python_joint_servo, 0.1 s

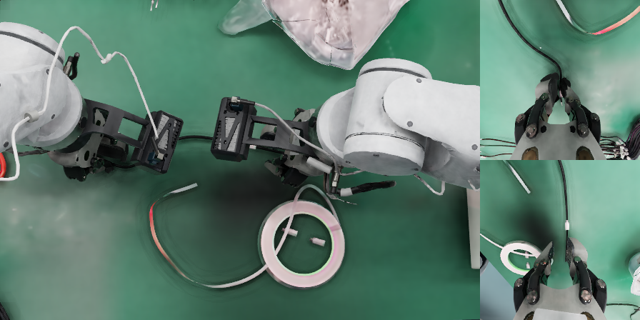R joints -25 -65 2 -97 -32 -3 67, 339 18 40, 6 29 -96, 98 -21 -1, 24. L joints 1 -38 33 -93 61 -41 -8, 336 237 13, -10 -31 -94, -96 29 0, 3. Camera 155 189 866, 21 -15 -97, -2 -99 15
right.servo_j([-0.428, -1.132, 0.029, -1.688, -0.560, -0.054, 1.171])
right.gripper.move(0.024)
left.servo_j([0.013, -0.657, 0.581, -1.619, 1.067, -0.717, -0.141])
left.gripper.move(0.003)

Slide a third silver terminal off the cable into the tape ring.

right.servo_j([-0.420, -1.153, 0.031, -1.654, -0.556, -0.076, 1.167])
left.gripper.move(0.000)
